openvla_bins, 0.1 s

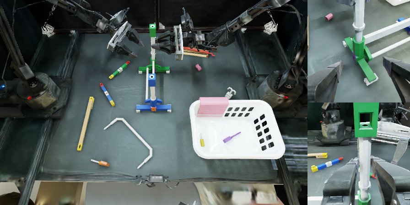R 0 -228 717, -100 1 1, -1 -87 49, 14. L -66 -222 784, 83 53 14, -42 78 -47, 59. Camera 674, -2 -50 -87

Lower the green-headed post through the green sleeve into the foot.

128 129 129 128 128 128 0 128 128 128 128 128 128 254
